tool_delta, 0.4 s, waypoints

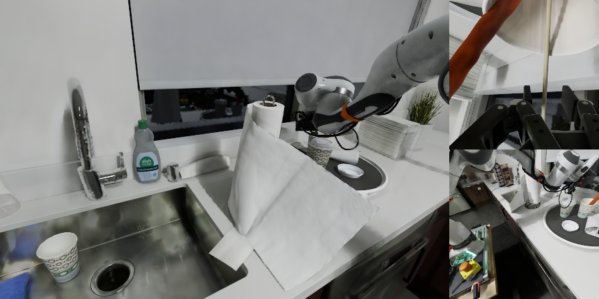R 437 263 956, 51 55 66, -85 20 48, 39. Camera 438, 2 40 92, 100 -4 0

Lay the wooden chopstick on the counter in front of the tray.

R501497499500500500461
